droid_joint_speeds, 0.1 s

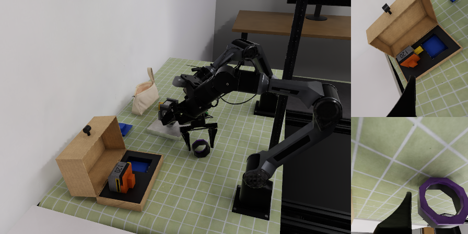R joints 49 128 -93 36 58 87, 215 119 37, -25 43 -87, -86 -51 0, 81. L joints 0 54 -51 0 47 35, 257 307 254, 72 -2 -69, -39 -84 -39, 69. Camera 0 1059 745, 27 -81 -52, -95 -32 0

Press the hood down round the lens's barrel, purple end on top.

[0.02, 0.02, -0.09, -0.05, 0.10, 0.10, 0.22, 0.00, 0.00, 0.00, 0.00, 0.00, 0.00, 0.31]
